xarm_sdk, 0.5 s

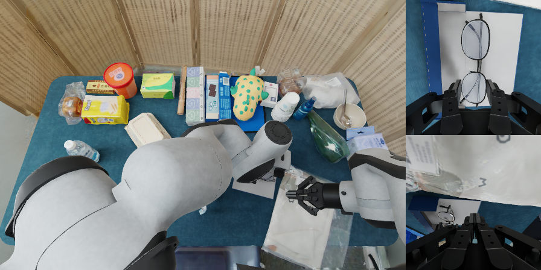R 368 -282 70, -1 70 -72, -100 -1 0, 1. L 440 -138 35, -7 1 -100, -99 8 7, 36. Camera 242 10 845, 36 5 -93, 15 -99 0
right.set_servo_cartesian([368.2, -281.8, 70.1, 179.9, 44.1, -89.7])
right.set_gripper_position(14)
left.set_servo_cartesian([439.5, -138.1, 35.5, 175.9, 0.0, -94.9])
left.set_gripper_position(363)

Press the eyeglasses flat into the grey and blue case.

right.set_servo_cartesian([368.3, -282.0, 70.1, 180.0, 44.0, -89.6])
right.set_gripper_position(0)
left.set_servo_cartesian([435.3, -136.8, 59.8, 178.8, 0.2, -93.7])
left.set_gripper_position(513)
